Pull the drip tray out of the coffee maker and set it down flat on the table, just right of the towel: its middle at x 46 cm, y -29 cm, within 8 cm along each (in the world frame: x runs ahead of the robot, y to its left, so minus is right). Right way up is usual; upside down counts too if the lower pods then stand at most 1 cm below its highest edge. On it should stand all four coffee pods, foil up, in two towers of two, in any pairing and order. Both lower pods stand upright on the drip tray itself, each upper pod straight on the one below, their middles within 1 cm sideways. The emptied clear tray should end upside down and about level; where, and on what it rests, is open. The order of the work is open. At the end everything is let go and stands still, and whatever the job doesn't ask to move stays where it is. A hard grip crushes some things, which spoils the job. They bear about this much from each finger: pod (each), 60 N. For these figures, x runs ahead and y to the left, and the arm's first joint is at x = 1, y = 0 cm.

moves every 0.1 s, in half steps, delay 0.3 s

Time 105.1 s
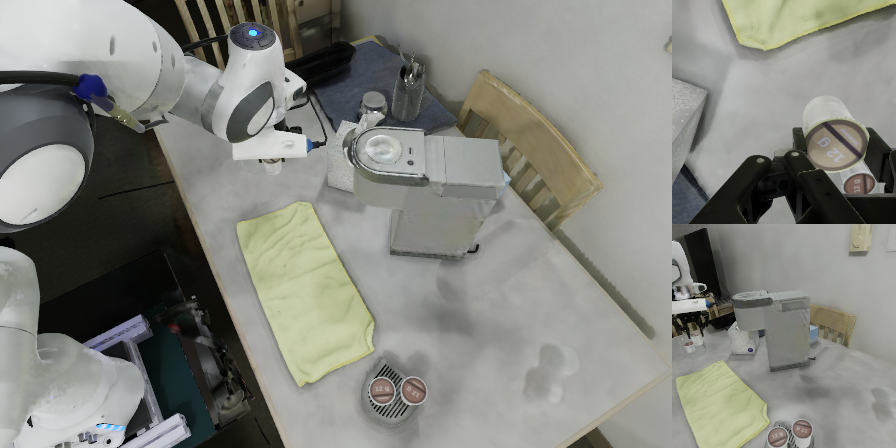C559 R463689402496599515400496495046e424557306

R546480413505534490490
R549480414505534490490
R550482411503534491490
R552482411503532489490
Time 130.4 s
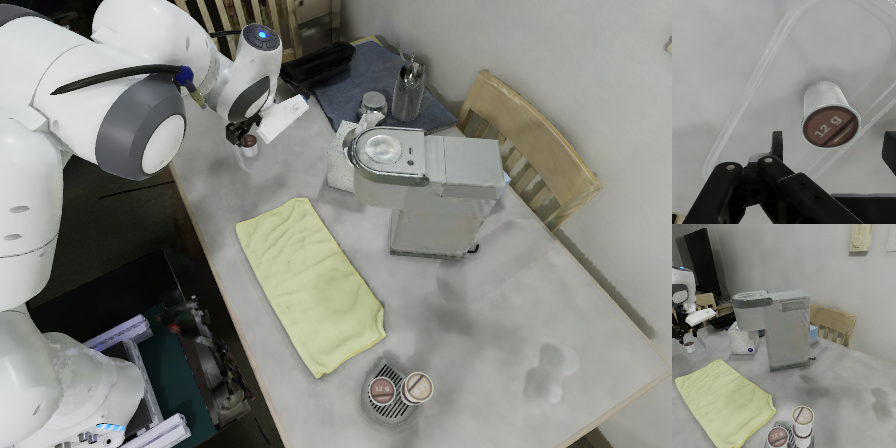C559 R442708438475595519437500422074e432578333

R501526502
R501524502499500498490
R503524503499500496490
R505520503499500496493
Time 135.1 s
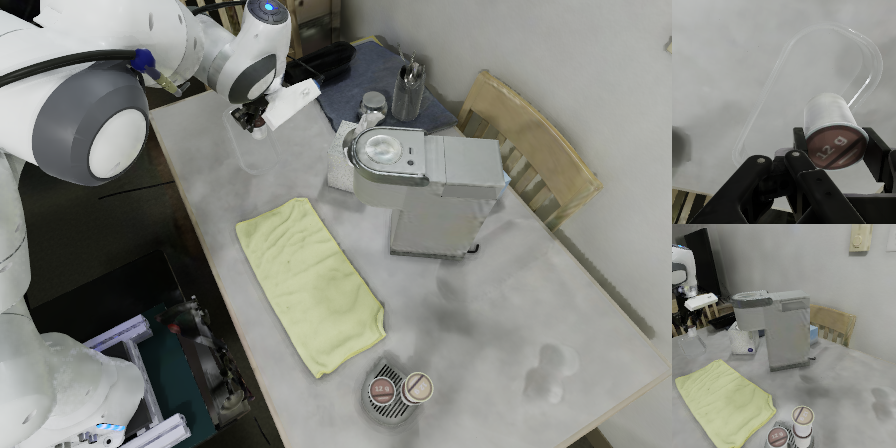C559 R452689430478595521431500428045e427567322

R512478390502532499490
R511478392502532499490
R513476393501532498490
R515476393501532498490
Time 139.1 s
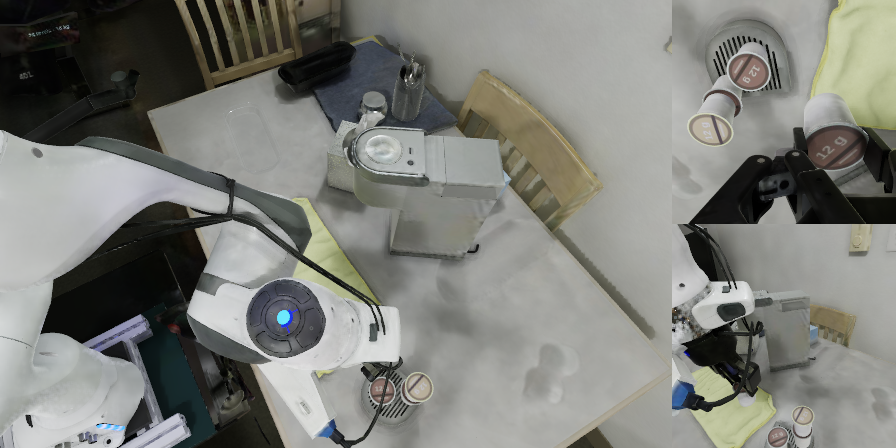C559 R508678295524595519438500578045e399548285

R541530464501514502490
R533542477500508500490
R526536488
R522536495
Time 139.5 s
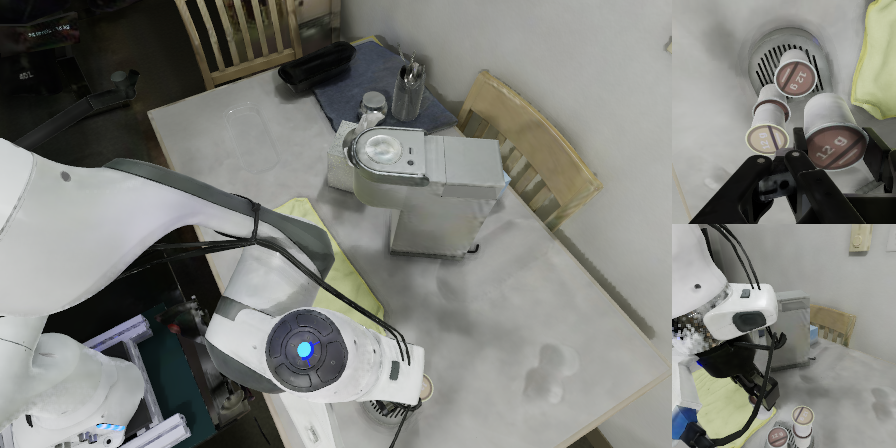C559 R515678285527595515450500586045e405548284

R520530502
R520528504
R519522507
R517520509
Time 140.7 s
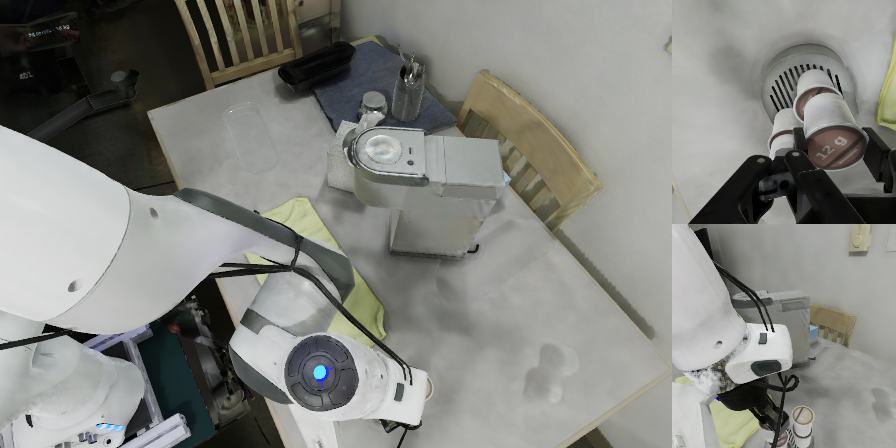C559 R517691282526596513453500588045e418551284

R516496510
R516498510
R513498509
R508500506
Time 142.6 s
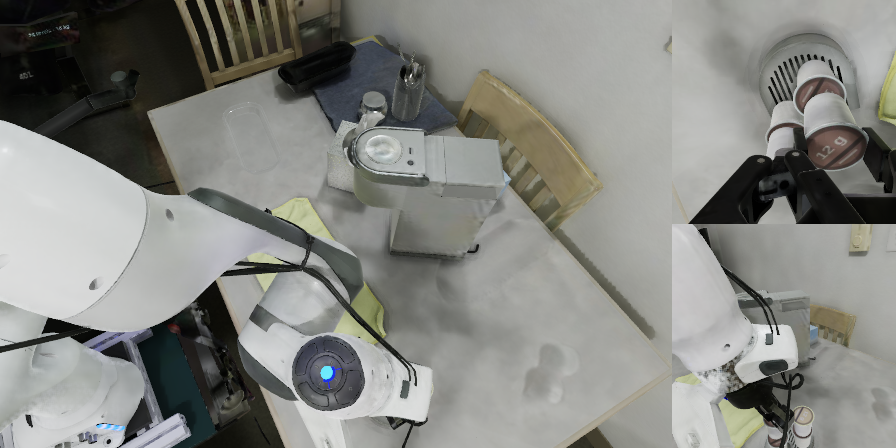C559 R519692283527595515452500588045e420552284

R504518499
R504518499
R506512498
R504508501
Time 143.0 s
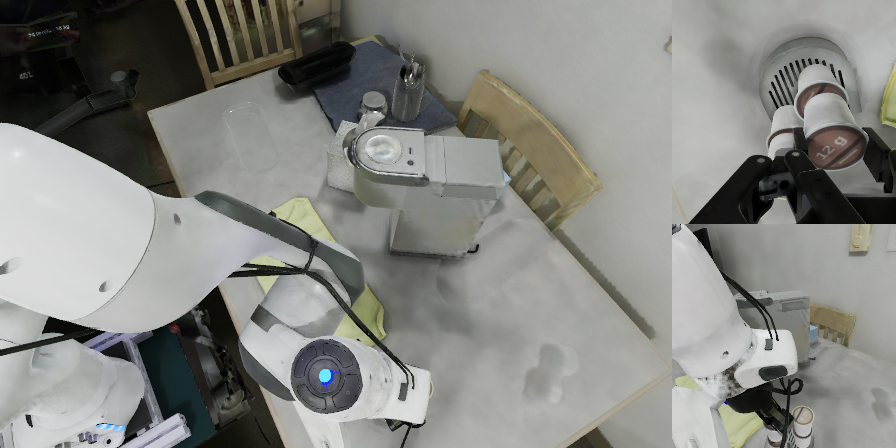C559 R519693283527595515452500588045e421553284

R504504501
R504502501
R504502501
hold
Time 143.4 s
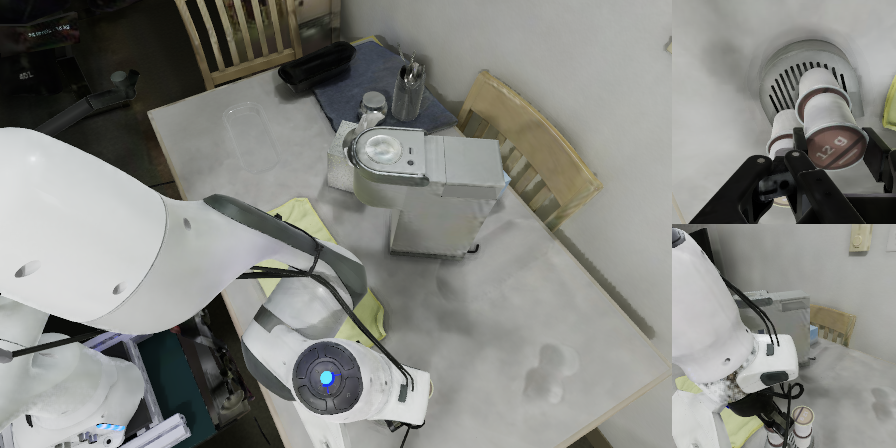C559 R519695283527595515452500588045e423553284

hold
hold
hold
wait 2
R498500499500500500529
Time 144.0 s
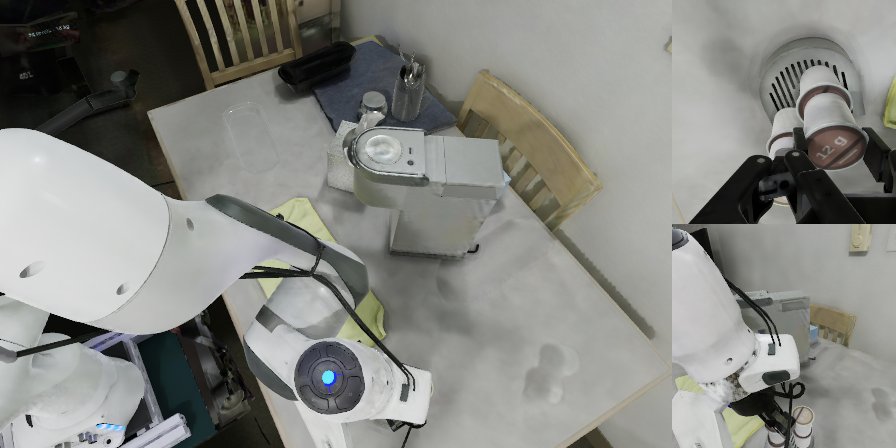C559 R520695283527595515452500587045e423553284

R496498499500500500529
R496498499500500500529
R498498499500500500521
R491476499500500500513
R484454496
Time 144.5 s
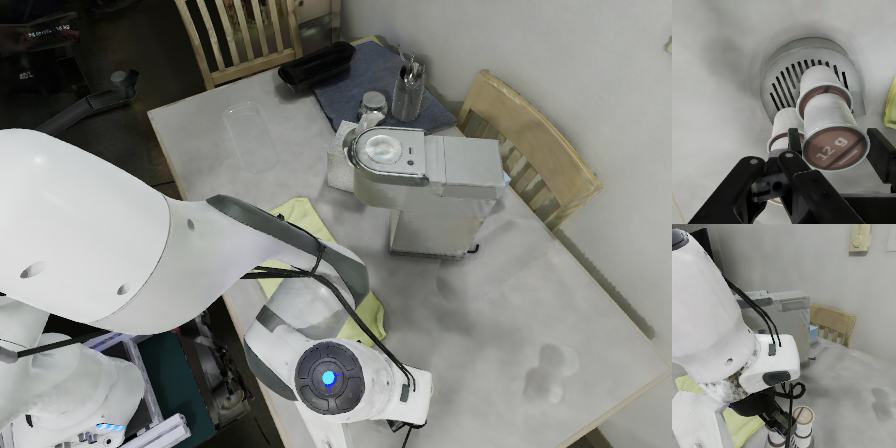C559 R520695283527595515451500587057e423553284

R469436507500498500500
R452422521499494502500
R432436546498488507500
R422452566496482507500
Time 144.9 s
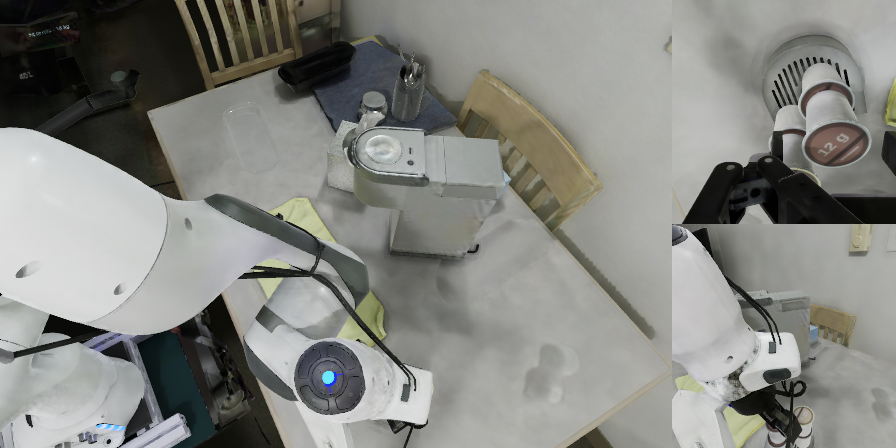C559 R520694283528595514451501587074e422553284

R416474582494478508500
R417488592494478508500
R420496594492478509500
R423498590492478509500
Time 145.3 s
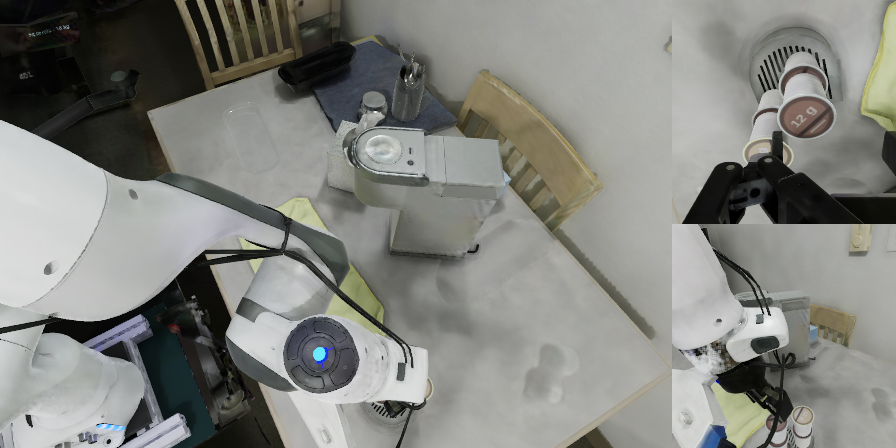C559 R516686288526595515445502583074e413550285

R426496587492478509500
R427496583492478509500
R429496582492478507500
R427496583492478507500
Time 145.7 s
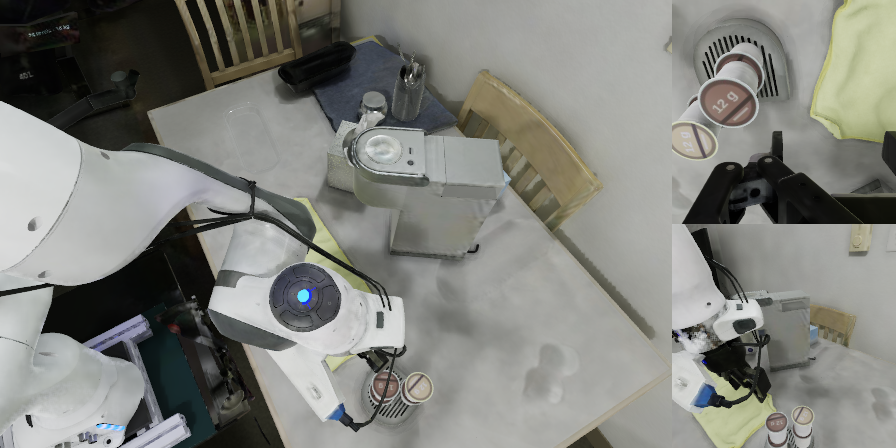C559 R507687304521597515433503574074e408549288

R428496580492480507500
R428496579492480507500
R430496578492478507500
R431496575490478507500
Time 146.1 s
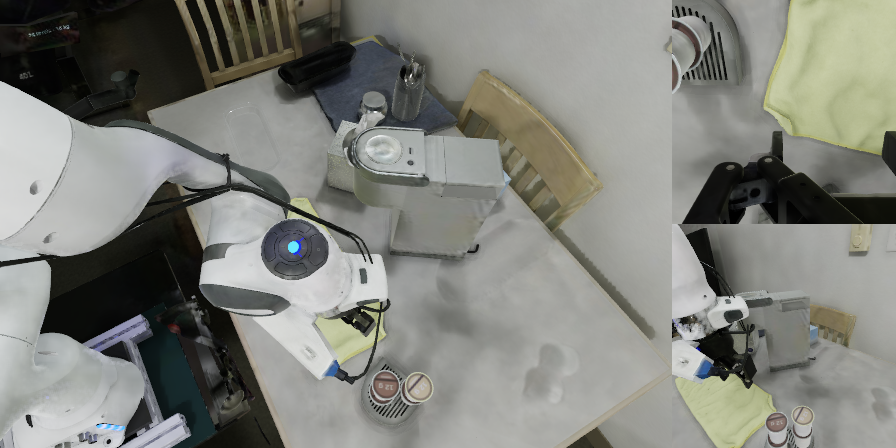C559 R501688316518597514425504566074e406549289

R431496575490478507500
R432496577489480505500
R435494576489480505500
R438496578489478505500
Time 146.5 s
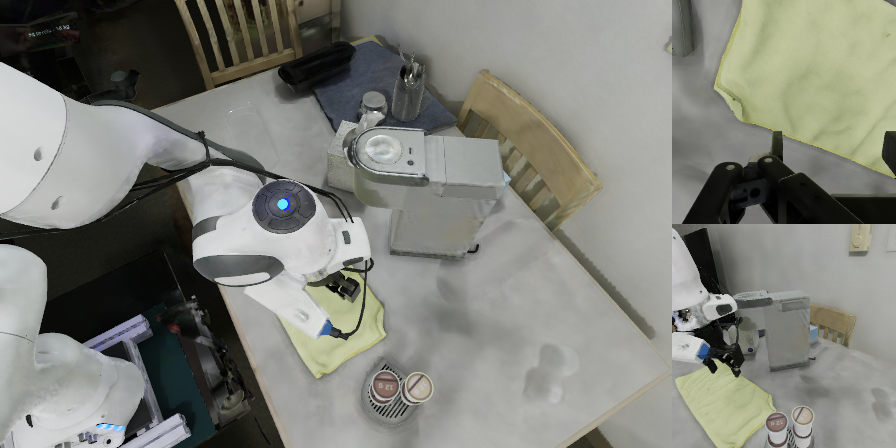C559 R493689330513598513416504554074e404549292

R442496578489478505500
R449496578490478507500
R452498582488478508500
R454502583488478508500
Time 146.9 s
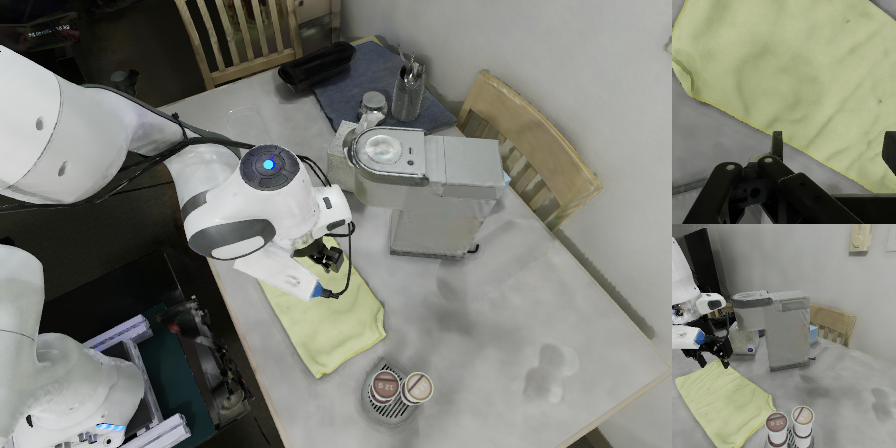C559 R485690341510599512410504544074e403549294

R457506584488478508500
R457508586488476508500
R457508586488476508500
R461508585488476508500
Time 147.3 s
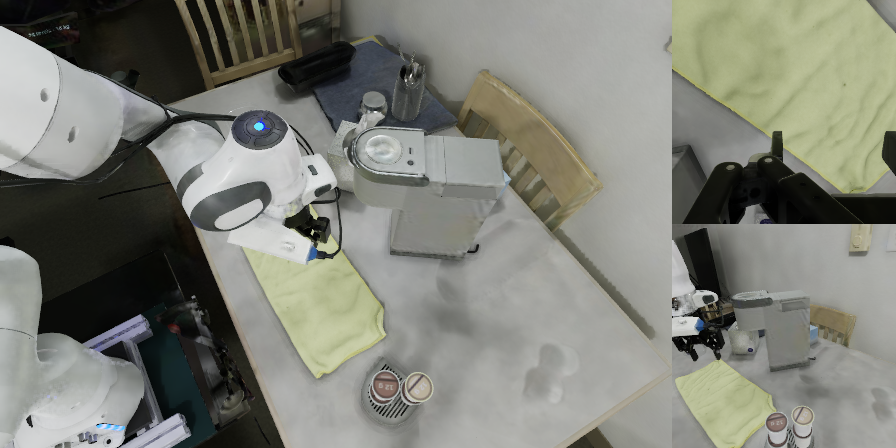C559 R479690354507599509405504531074e404549296

R464506586487476506460
R466508588485476507460
R468508587485476507460
R469508589488480508468
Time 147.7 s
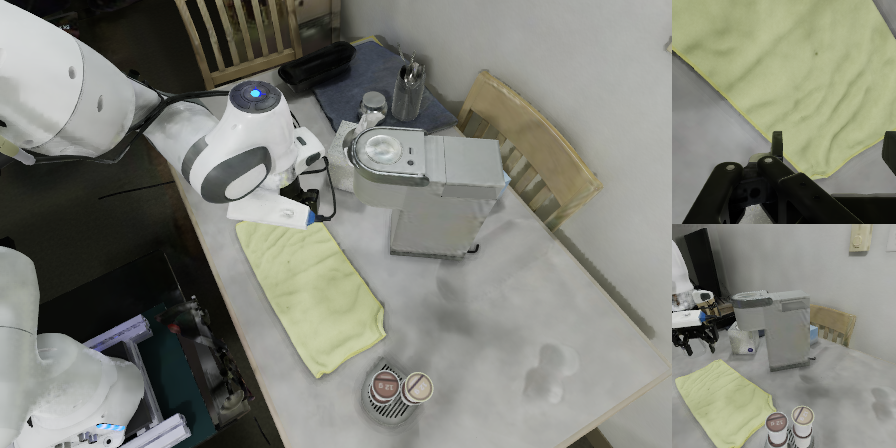C559 R473691367503600506402502517073e409551299

R473510590490486507477
R474510587492488507487
R477510589492490507500
R479510588490490507500
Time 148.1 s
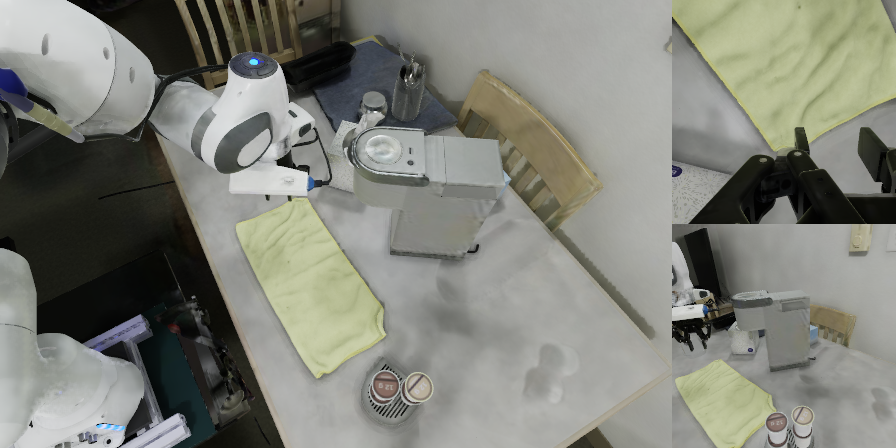C559 R467692383499600503400499502034e416554304

R481510587490490507500
R486512590490488507500
R488514591490488507500
R490514591490488507500
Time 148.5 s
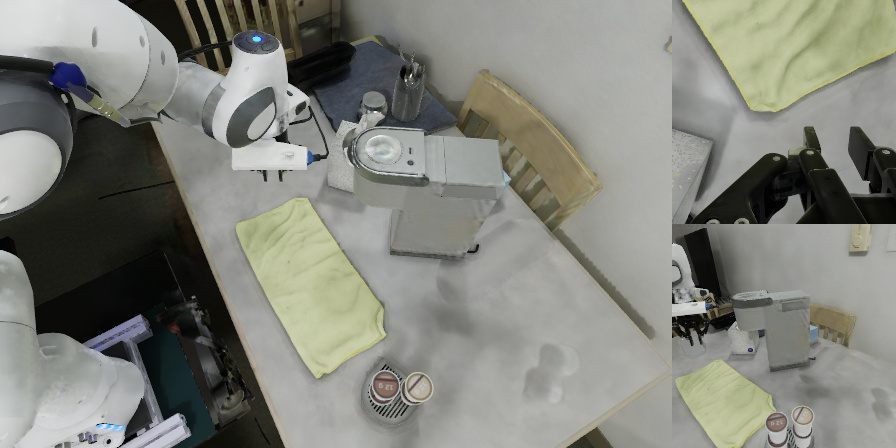C559 R463693395495600503400495496029e422558309

R493514594490488507500
R498516595490486507500
R500516594490486507500
R501518594490484507500
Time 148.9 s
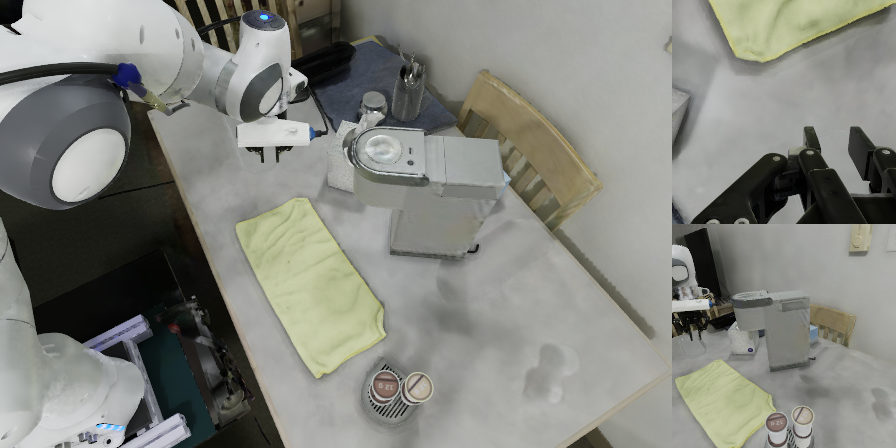C559 R460693411489599501401489488029e430565317

R502518596491482505500
R503518593491482505500
R504520595491480505500
R506520594489480505500
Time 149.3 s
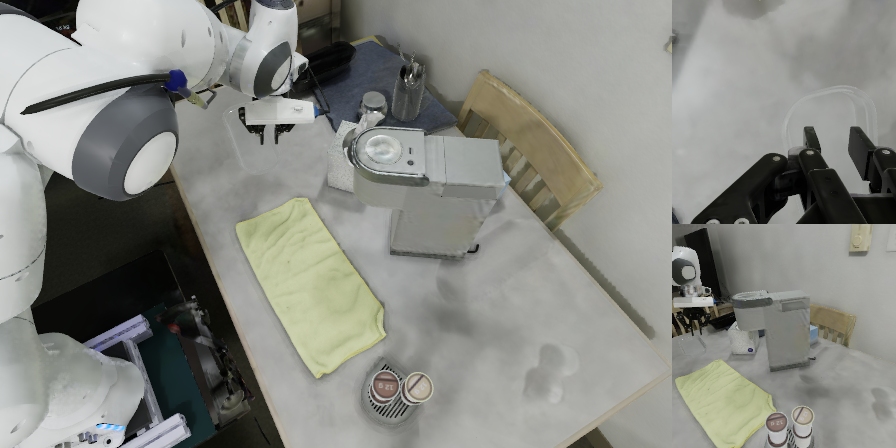C559 R458694425484599500403484481030e435574325

R506522594489482505500
R507528590489482504500
R508534581490482503500
R510534560489486499500
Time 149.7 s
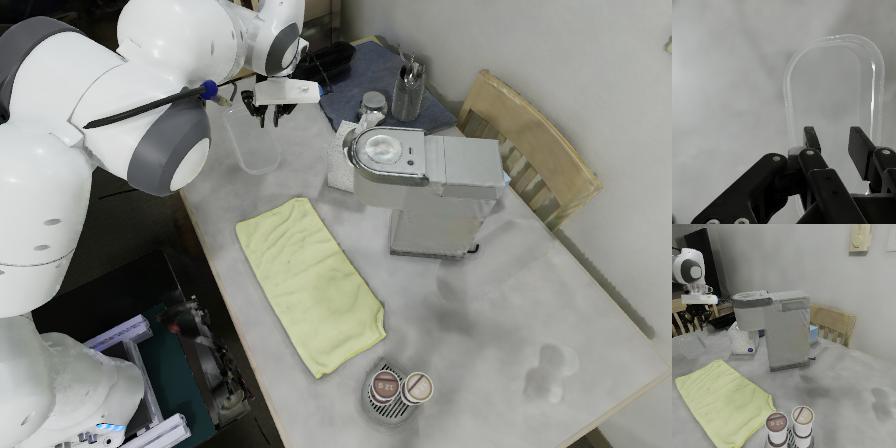C559 R457695437479598498406479473030e438584333

R510542541491490497500
R510544526490494495500
R509544516491494492500
R507538510491496490500
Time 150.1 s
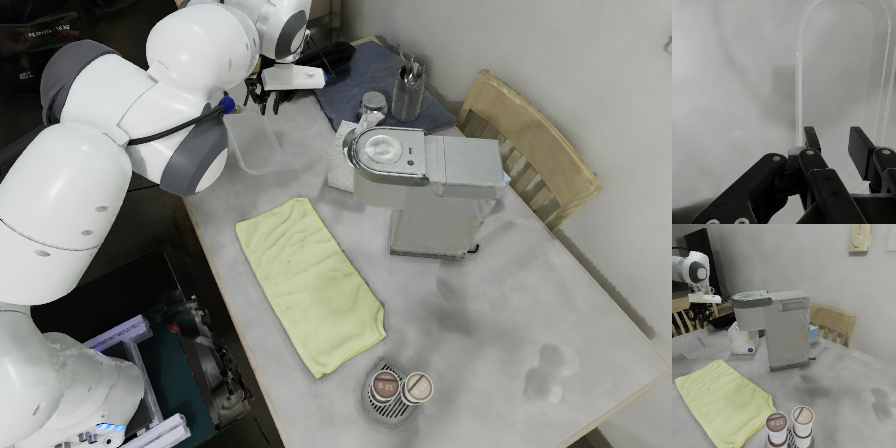C559 R456697449474597496409474466030e438597342

R507532502491496490500
R505528496491496490500
R506526492491496490500
R505528490490496488500
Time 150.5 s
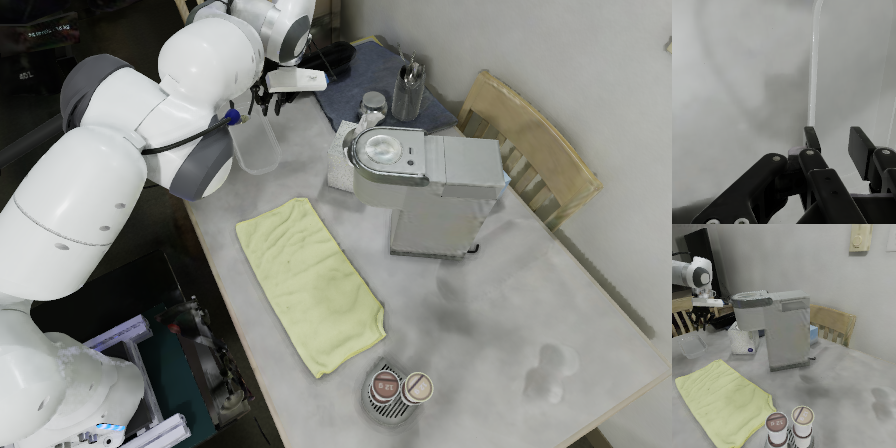C559 R456702453473596496410473465030e438605346

R505528490490496488500
R506526492490496488500
R506520492490496488500
R506516494492496488500
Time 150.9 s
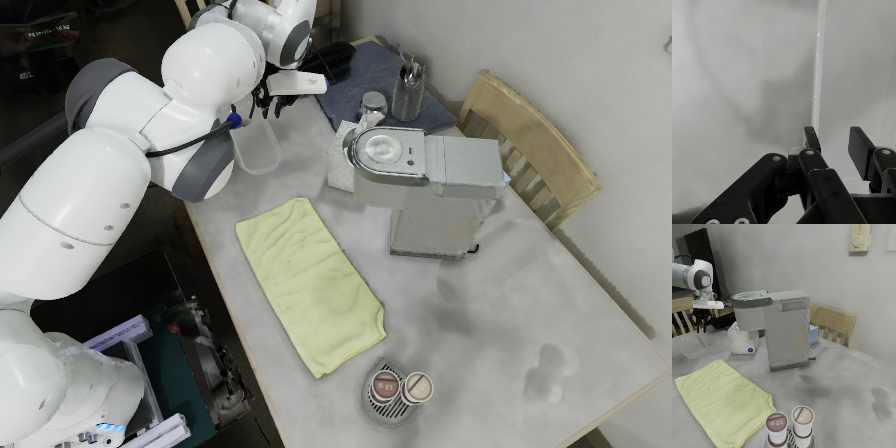C559 R456705453472596495410472465030e438607347

R508512491492496488500
R508510491492498488500
R508510491492498488500
R505508494493498490500
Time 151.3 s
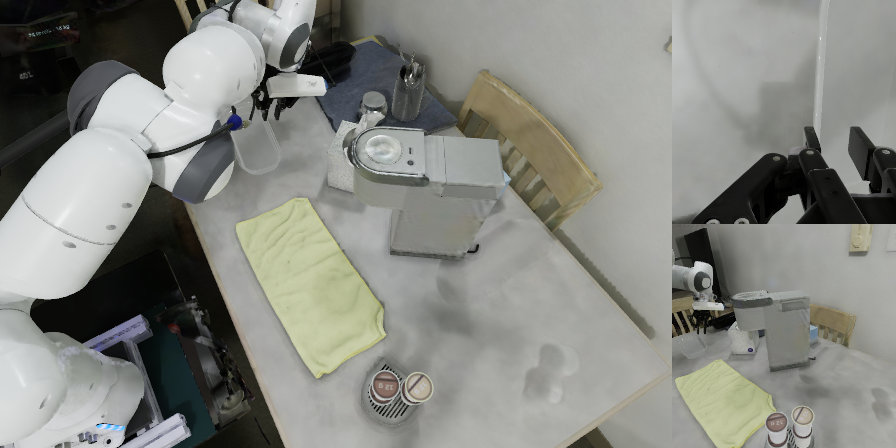C559 R455706453472596495410472465030e437608347

R503504495494500494500
R501500496
R501498496
R503500495
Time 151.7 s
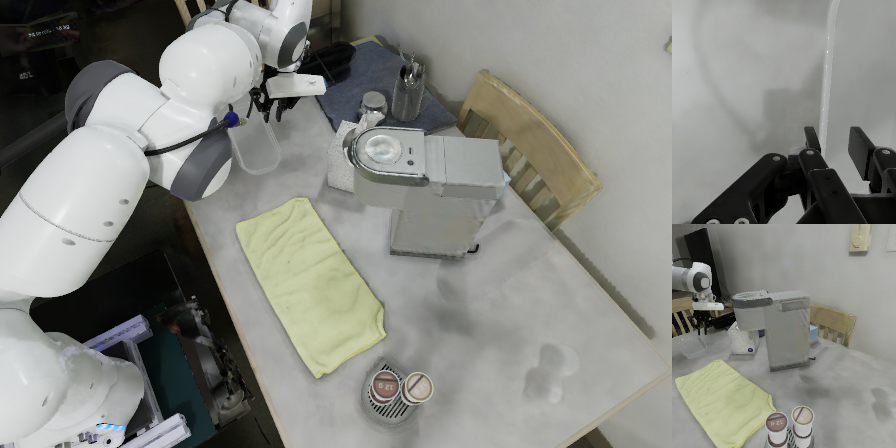C559 R456708453477597492410476463030e436608348

R501500496
hold
hold
hold
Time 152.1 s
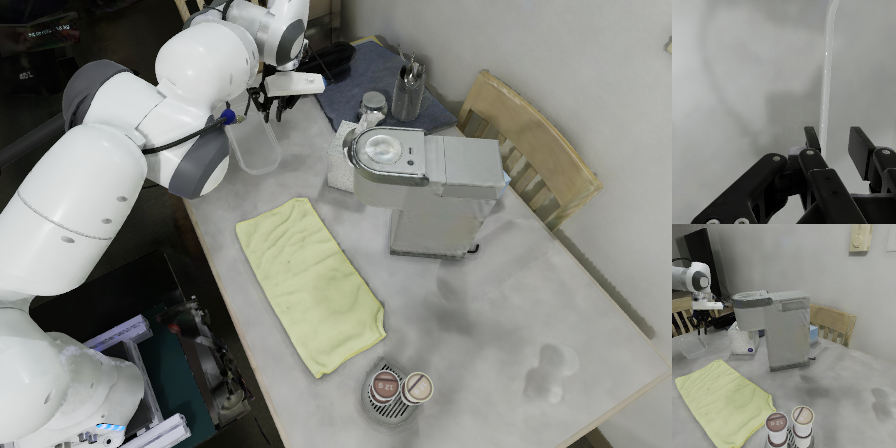C559 R457708452478597491410476465030e435609349

R494516502501498502500
R493530504501496502500
R493530504
R492534507
R492530509
R493528511504496499500
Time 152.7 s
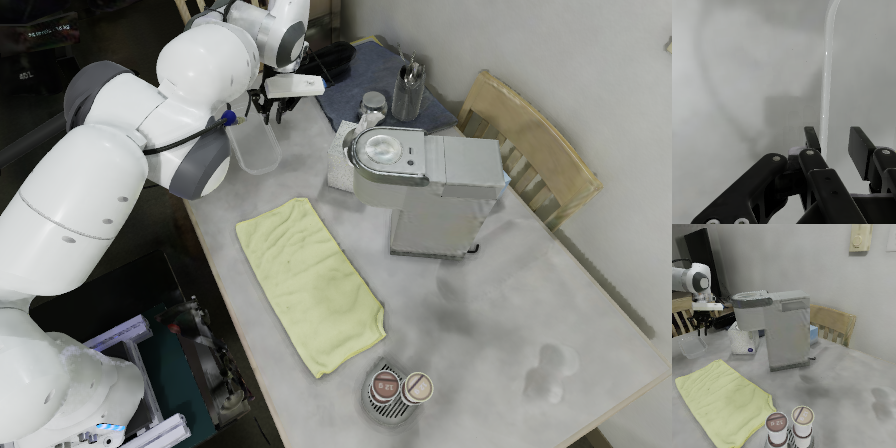C559 R456709452477597490409475465030e436609349

R495522512506496498500
R496522514506496498500
R495522512506496498500
R495522512506496498500
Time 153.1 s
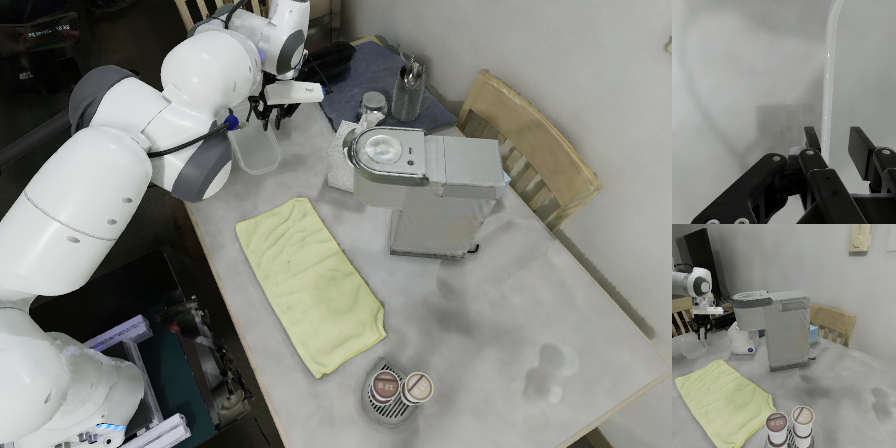C559 R455714451477597489410474465030e436612349

R495524512506496498500
R497520511506496498500
R497514511506496498500
R499508511506496498500
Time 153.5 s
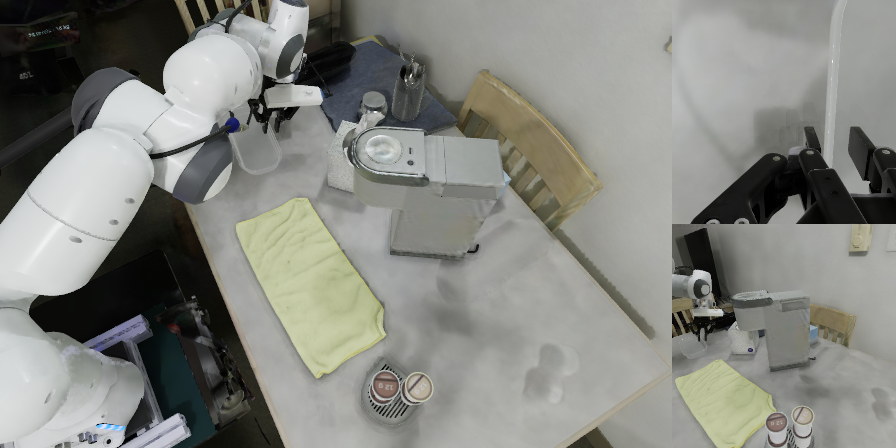C559 R454716451477597489410474465030e436613350

R499504511506496498500
R501504510506496498500
R501504510506496498500
R500504506
